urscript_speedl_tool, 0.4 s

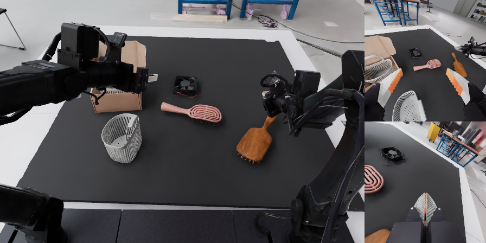R 288 496 636, -18 44 88, 85 -37 36, 0. L -107 362 549, 56 41 72, 82 -13 -56, 90. Camera 627, 1 70 71, 100 -2 0

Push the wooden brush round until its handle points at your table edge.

speedl(in_tool([0.000, 0.006, 0.035, 0.35, -0.31, -0.54]), a=5) # right
rq_move(255) # right
speedl(in_tool([0.038, 0.027, 0.046, -0.41, -0.37, -0.06]), a=5) # left
rq_move(0) # left
